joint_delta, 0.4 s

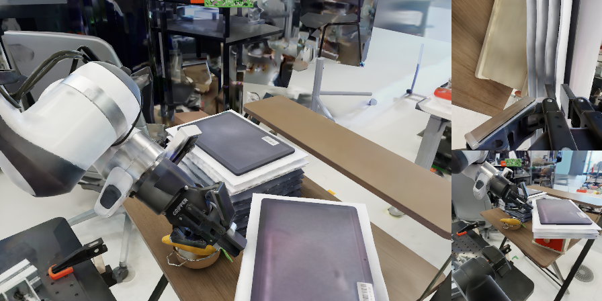R joints 31 10 -28 -147 -102 137 -123, 494 -102 158, 47 -68 -57, 40 -41 82, 13. Camera 240 -432 572, 50 70 -51, 81 -58 0

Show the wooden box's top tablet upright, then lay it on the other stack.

R489514498516487515500501
